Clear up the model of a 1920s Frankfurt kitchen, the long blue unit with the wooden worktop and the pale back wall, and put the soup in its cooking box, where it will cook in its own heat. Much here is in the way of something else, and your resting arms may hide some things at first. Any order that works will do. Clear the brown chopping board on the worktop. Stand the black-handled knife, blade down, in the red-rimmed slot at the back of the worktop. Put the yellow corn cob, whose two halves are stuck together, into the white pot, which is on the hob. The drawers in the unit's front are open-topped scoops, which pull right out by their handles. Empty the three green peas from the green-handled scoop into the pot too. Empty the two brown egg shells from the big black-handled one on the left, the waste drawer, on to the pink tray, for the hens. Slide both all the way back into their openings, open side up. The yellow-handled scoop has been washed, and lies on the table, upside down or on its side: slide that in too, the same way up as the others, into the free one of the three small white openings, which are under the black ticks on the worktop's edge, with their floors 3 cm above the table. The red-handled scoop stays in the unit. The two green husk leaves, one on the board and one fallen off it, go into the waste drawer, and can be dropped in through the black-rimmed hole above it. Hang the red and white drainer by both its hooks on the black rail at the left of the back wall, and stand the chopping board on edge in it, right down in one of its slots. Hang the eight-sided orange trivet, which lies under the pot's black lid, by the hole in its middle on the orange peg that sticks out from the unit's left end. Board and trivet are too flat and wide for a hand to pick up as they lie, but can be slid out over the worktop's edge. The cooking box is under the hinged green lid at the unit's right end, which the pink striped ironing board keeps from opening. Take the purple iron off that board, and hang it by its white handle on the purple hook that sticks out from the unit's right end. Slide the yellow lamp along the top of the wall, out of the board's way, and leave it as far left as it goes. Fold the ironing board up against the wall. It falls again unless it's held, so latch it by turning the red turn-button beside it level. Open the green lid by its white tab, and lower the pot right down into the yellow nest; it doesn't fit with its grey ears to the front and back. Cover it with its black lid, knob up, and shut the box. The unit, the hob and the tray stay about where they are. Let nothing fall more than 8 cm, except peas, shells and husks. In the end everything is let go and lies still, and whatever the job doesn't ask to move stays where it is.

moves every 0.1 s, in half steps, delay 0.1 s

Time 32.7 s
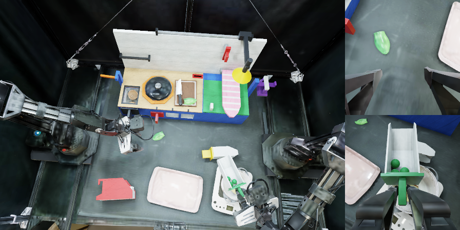C568 R565710258474572564408501461011 L467731310557582496482518597061

R605510412499472497490
R599512418499472497490
R591512420498476499490
R565506439498482499490
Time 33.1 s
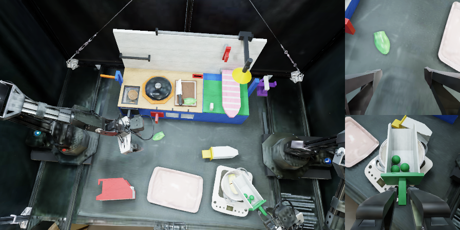C568 R583712243464573558416502446011 L467731310557582496482518597061

R546502455500488500490
R523498477
R512498488
R506496494
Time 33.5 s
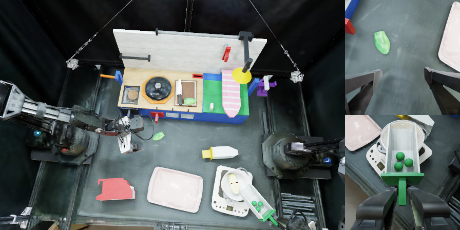C568 R590713237460573556420502440011 L467731310557582496482518597061

R506496494
R505496496
R506496494
R504496493
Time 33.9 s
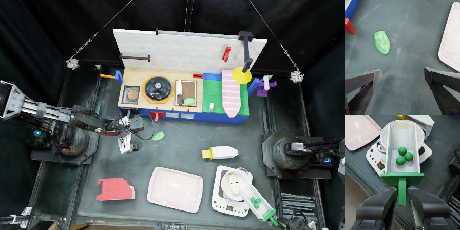C568 R590713237460573556420502440011 L467731310557582496482518597061

R506496494
R505496496
R505496496
R503496495
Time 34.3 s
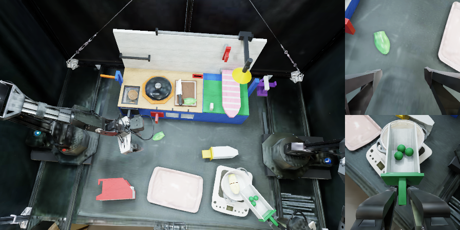C568 R590713237460573556420502440011 L467731310557582496482518597061

R505496496
R506496494
R505496496
R505496496
